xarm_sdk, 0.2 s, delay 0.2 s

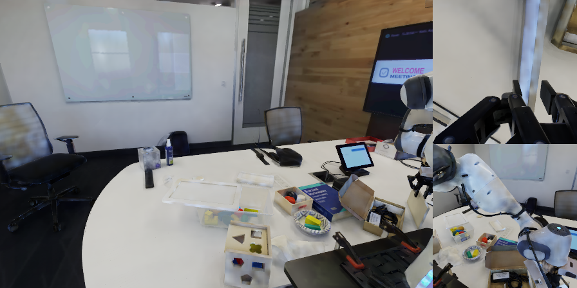R 370 -584 109, 2 -6 -100, 73 68 -3, 27. Camera -164 604 670, 90 -28 -35, -29 -96 2
arm.set_servo_cartesian([370.5, -583.7, 109.2, -178.2, 3.2, 133.2])
arm.set_gripper_position(264)

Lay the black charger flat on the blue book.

arm.set_servo_cartesian([373.2, -556.0, 165.1, -178.3, 2.8, 131.9])
arm.set_gripper_position(23)
